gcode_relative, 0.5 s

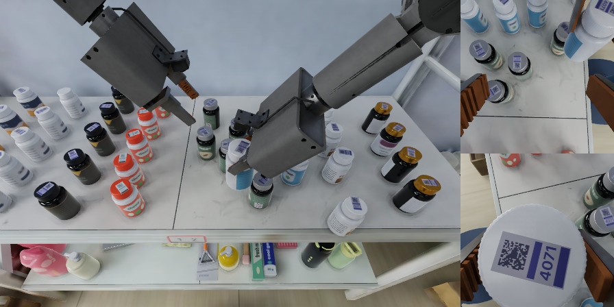R 428 -13 171, 13 56 -82, 97 -23 0, 50. L 497 73 226, 2 -57 -82, -100 -3 0, 66. Base. Head 0 49. Camera 185 1 453, 66 0 -75, 1 -100 0

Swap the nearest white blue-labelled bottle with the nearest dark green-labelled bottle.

T1 G91 G1 X-0.5 Y15.8 Z-23.3 A0.1 B0.0 C-0.7 S37.1
T2 G91 G1 X0.0 Y0.0 Z0.0 A0.0 B0.0 C0.0 S66.5
